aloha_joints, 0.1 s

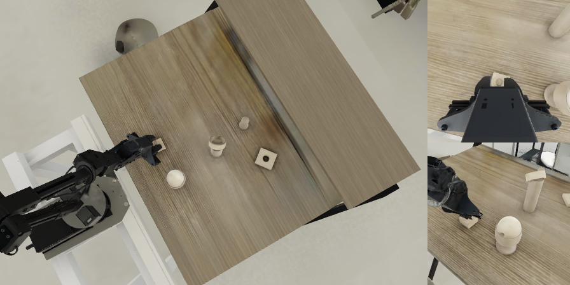R joints 16 -16 69 -1 5 3, 204 56 41, 49 12 -86, 23 -97 0, 22. Camera 265 -151 930, 9 16 -98, 88 -48 0
[0.278, -0.278, 1.200, -0.017, 0.088, 0.061, 0.39]

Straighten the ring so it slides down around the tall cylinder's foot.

[0.278, -0.278, 1.200, -0.010, 0.088, 0.054, 0.39]
